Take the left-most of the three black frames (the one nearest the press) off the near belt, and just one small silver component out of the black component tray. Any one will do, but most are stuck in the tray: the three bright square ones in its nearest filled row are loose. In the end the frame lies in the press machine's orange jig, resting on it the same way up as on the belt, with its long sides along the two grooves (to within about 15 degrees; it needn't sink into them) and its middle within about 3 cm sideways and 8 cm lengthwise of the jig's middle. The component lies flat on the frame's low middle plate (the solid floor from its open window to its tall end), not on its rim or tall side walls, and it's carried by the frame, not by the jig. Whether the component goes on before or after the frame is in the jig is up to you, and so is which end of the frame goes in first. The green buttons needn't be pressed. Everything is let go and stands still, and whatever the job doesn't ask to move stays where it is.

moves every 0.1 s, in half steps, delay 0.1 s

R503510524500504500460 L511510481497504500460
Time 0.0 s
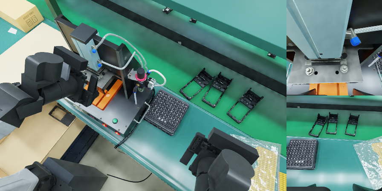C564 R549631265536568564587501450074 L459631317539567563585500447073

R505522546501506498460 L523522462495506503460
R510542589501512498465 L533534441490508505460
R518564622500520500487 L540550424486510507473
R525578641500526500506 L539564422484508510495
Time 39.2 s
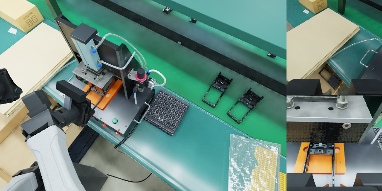C564 R455649310540563567586498450023 L397633317486567573598499520012

R506416460
R508434436
R511450427
R514442430
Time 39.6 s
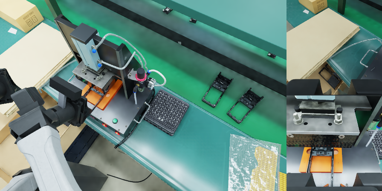C564 R455644306540564566587497450023 L397633317486567573598499520012

R514438457510504504500
R517442475512506505500
R516452488513506503500
R514458491511504502500
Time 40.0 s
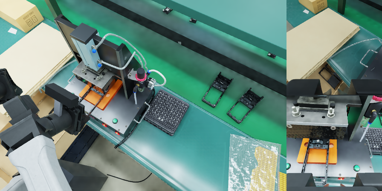C564 R455642300539565565587496451023 L397633317486567573598499520012

R514458491511504502500
R511452494513504503500
R510454495513504503500
R505468497509502502500
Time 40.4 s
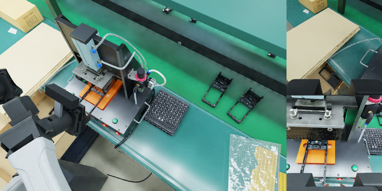C564 R456639299540564566587498450023 L397634317486567573598499520012

R501488498
R498506499
R497510500
R497512500
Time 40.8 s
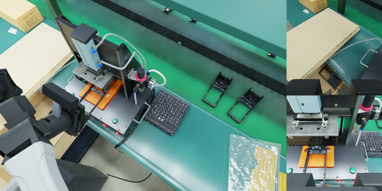C564 R456635298540562568586501449023 L397634317486567573598499520012

R497510500
R497510500
R497510500
R499510502
R499510502
R499510502
R499510502
R500510500
R499510502
R499508502
R499506502
R499504502
hold
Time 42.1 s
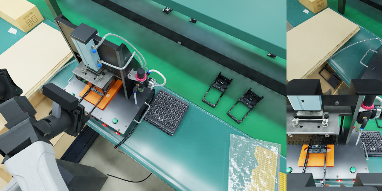C564 R456636298540562568586500449023 L397634317486567573598499520012

hold
hold
hold
hold
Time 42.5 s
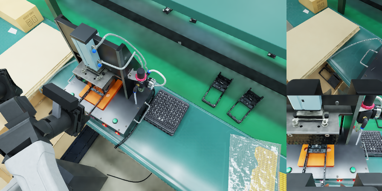C564 R456636299540562568586500449023 L397634317486567573598499520012

done
